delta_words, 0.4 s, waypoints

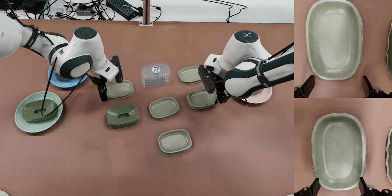R 315 781 481, 0 100 0, -25 0 97, 75. L -189 789 495, 1 100 -1, 23 -1 -97, 88. Camera 802, 1 86 51, 100 -1 0

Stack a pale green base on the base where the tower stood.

R left 60 up 34 near 15 ccw 2 close 35 L right 13 down 3 away 9 tipaway 0
